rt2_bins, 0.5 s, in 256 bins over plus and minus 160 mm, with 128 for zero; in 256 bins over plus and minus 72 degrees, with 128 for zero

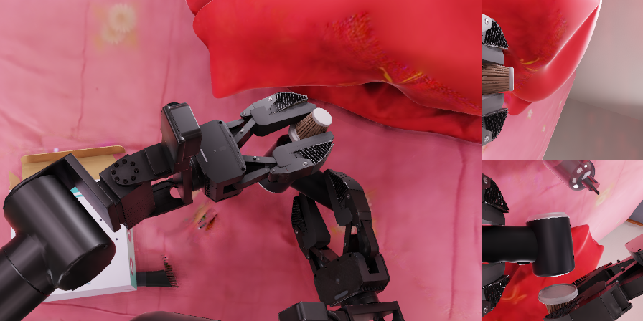R 295 -123 92, 95 19 -25, 31 -59 74, 41. L 358 -118 187, 29 -94 -18, -91 -33 25, 33. Camera 169 -7 994, 19 -2 -98, -9 -100 0

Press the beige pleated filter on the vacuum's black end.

0 128 128 128 128 128 128 255 121 135 115 130 126 126 255
